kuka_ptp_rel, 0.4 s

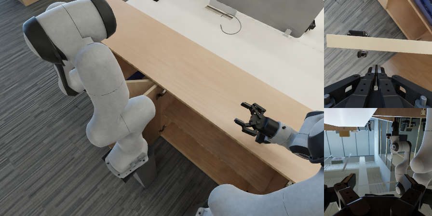R joints -14 21 7 -136 73 78 -22, 389 -45 562, -20 97 12, -98 -21 1, 85. L joints 75 10 4 -154 -6 166 -9, 76 659 368, 2 3 -100, 75 -66 -1, 1. Camera -128 -54 1278, 37 33 -87, 67 -75 0

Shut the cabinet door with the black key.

L: PTP_REL {A1 4.36, A2 3.26, A3 -7.43, A4 2.07, A5 -8.58, A6 3.84, A7 9.27}
L: GRIP(0.0)
